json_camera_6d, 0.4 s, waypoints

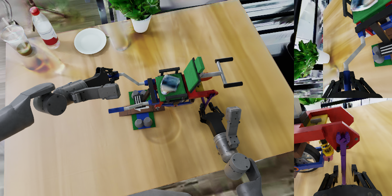R 232 31 893, -21 -74 64, 98 -11 19, 29. L -110 -79 800, 61 -36 71, 14 93 35, 14. Camera 878, 0 -43 -90
{"right": {"position": [0.232, 0.031, 0.893], "rotation": [0.077, -0.662, -0.746, 0.975, -0.106, 0.195], "gripper": 0.029}, "left": {"position": [-0.110, -0.079, 0.800], "rotation": [0.780, 0.111, -0.616, 0.141, 0.928, 0.346], "gripper": 0.014}}

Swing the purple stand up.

{"right": {"position": [0.228, 0.024, 0.900], "rotation": [0.080, -0.661, -0.746, 0.976, -0.098, 0.192], "gripper": 0.025}, "left": {"position": [-0.110, -0.079, 0.800], "rotation": [0.780, 0.111, -0.615, 0.140, 0.928, 0.345], "gripper": 0.000}}
